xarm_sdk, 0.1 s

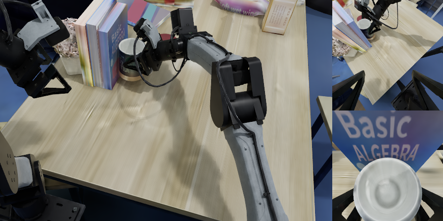R 478 187 88, -1 90 -43, 100 1 0, 79. L 190 253 246, 49 -42 -76, -64 -77 0, 98. Camera -230 -61 696, 66 12 -75, 26 -96 8
right.set_servo_cartesian([478.2, 187.2, 88.3, -179.7, -64.5, 90.5])
right.set_gripper_position(680)
left.set_servo_cartesian([189.9, 253.0, 245.6, 179.7, -40.1, -39.7])
left.set_gripper_position(848)

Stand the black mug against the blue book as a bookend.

right.set_servo_cartesian([473.9, 191.2, 62.5, -177.9, -62.3, 88.5])
right.set_gripper_position(587)
left.set_servo_cartesian([189.9, 253.0, 245.5, 179.6, -40.1, -39.7])
